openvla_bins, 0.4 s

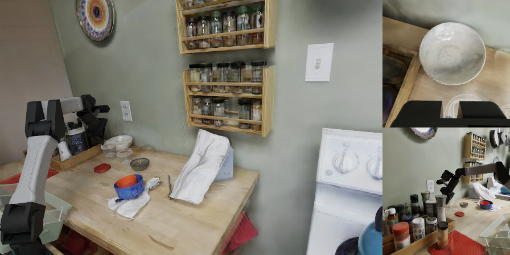R -442 78 1096, 21 58 79, 97 -1 -25, 0. Camera 494, -8 -94 -33

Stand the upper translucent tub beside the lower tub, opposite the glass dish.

129 136 131 128 128 128 0
